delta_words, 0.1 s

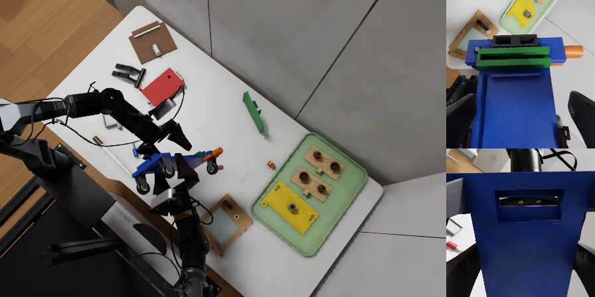R -148 894 150, -34 7 94, 68 -68 29, 91. L -133 914 187, 71 46 -53, 67 -69 29, 99. Camera 1191, 0 98 22, 100 0 0

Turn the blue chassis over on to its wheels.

R left 2 up 11 tipaway 2 close 41 L right 10 down 21 near 8 tipnear 2 open 1
